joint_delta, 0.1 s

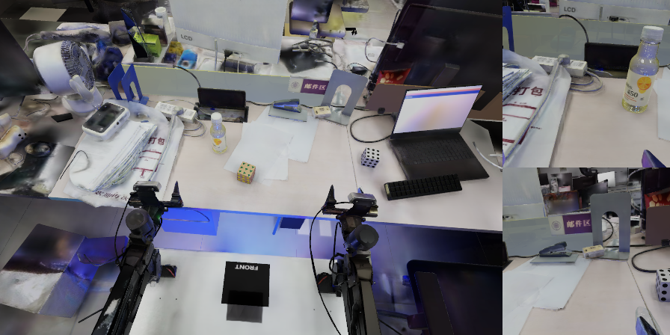R joints -1 3 2 3 0 6, 245 -301 197, 100 0 4, 1 -100 -10, 88. L joints -5 2 0 -1 -3 -4, 249 292 165, 100 -2 -9, -2 -100 6, 88. Camera -182 0 941, 55 0 -83, 5 -100 3

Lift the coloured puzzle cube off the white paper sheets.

L382665582502407486500
